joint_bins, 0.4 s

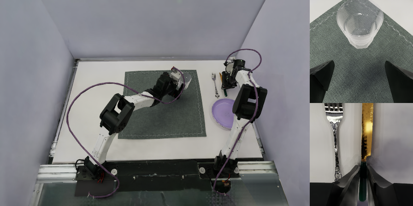R joints -16 132 105 -36 -6 -17, 508 -438 28, 47 0 -88, 1 -100 1, 11. L joints -42 130 91 16 2 0, 468 -113 81, 67 -63 -40, -68 -73 0, 91. Camera -156 27 953, 51 -2 -86, -2 -100 1

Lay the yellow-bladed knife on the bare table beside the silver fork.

128 128 127 129 128 128 0 128 128 128 128 128 128 255
